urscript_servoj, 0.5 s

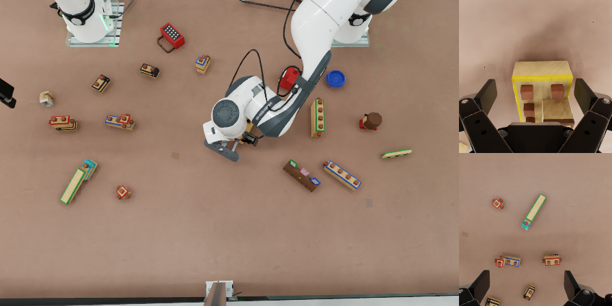R joints 2 0 2 -93 1 94 5, 564 -485 441, 1 2 -100, -4 -100 -3, 88. L joints -31 50 -15 -79 9 113 -17, 477 70 30, -22 14 -97, -50 -86 -1, 88. Camera 885 16 1050, -32 2 -95, 1 100 2
servoj([0.0331, 0.0023, 0.0266, -1.6212, 0.0159, 1.6371, 0.0920]) # right
rq_move(0) # right
servoj([-0.5387, 0.8754, -0.2620, -1.3824, 0.1628, 1.9759, -0.3049]) # left
rq_move(0) # left

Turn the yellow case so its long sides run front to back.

servoj([-0.5433, 0.9064, -0.2576, -1.3729, 0.1631, 2.0010, -0.3066]) # left
